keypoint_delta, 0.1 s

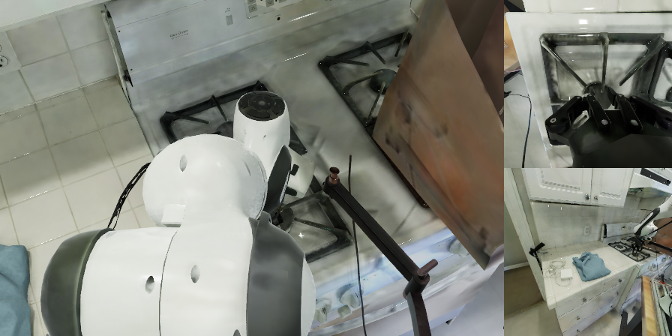R 19 986 544, 1 100 1, -41 -1 91, 29. Camera 1013, 0 83 55, 100 0 0

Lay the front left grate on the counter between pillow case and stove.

R501506509504500496498500503
